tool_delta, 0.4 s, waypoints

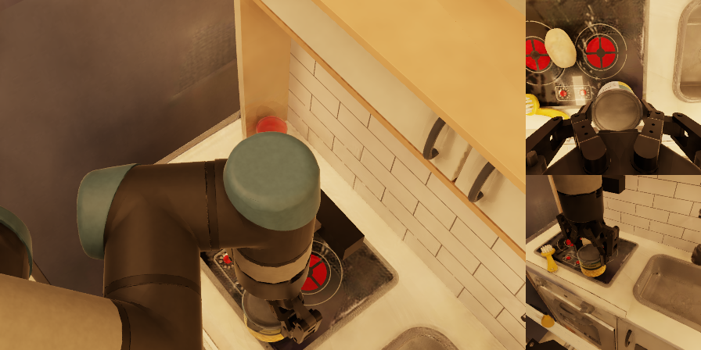R 9 749 271, 0 100 0, 61 0 -79, 62. Camera 814, 0 86 51, 100 0 0

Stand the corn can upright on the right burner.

R529493496500500463460
